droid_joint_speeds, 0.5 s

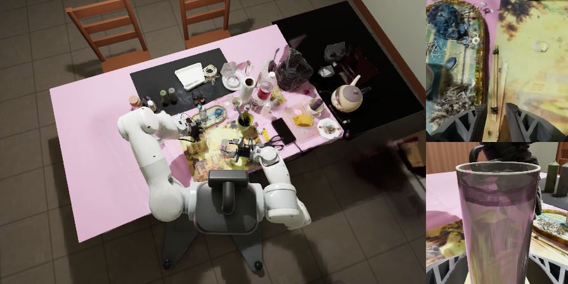R joints -102 -61 77 -104 12 1 54, 319 -15 76, 25 93 -26, 96 -26 0, 43. L joints 155 67 -100 -102 -101 -17 -7, 420 113 56, 28 -54 -79, -89 -46 0, 16. Camera -47 52 1272, 31 0 -95, 3 -100 1

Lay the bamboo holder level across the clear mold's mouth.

[0.00, 0.00, 0.00, 0.00, 0.00, 0.00, 0.00, 0.12, 0.06, 0.02, -0.06, 0.05, -0.02, 0.03, 0.02, 0.79]
